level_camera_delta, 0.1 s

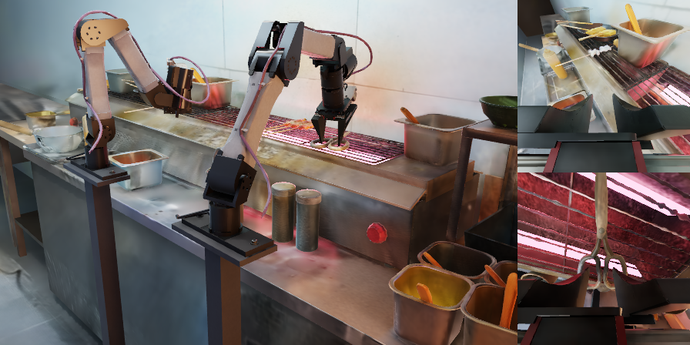R 198 344 1320, 15 95 28, 89 0 -47, 47. L -276 317 1651, -22 7 97, 98 1 22, 40. Camera 575, 0 32 95, 100 0 0

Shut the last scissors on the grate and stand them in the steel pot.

R501499499500500500499 L500500500500500500501
